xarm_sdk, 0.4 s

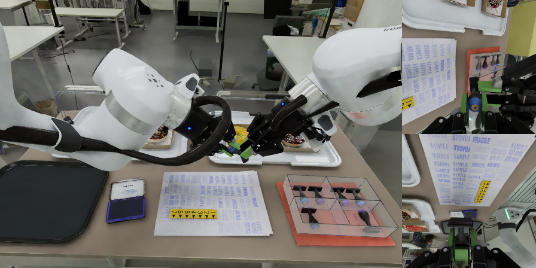R 363 -116 176, -7 64 -77, -99 -11 -1, 24. L 362 -83 183, 8 -76 -65, 14 -63 76, 23. Camera -65 3 573, 78 -1 -63, 1 -100 3
right.set_servo_cartesian([362.8, -116.4, 175.8, -179.6, 39.8, -83.4])
right.set_gripper_position(233)
left.set_servo_cartesian([361.8, -83.4, 183.0, 130.4, 3.5, 8.7])
left.set_gripper_position(219)

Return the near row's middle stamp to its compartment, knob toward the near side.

right.set_servo_cartesian([363.7, -111.2, 168.7, -179.3, 39.9, -83.4])
right.set_gripper_position(236)
left.set_servo_cartesian([361.7, -83.3, 183.0, 130.3, 3.5, 8.8])
left.set_gripper_position(0)
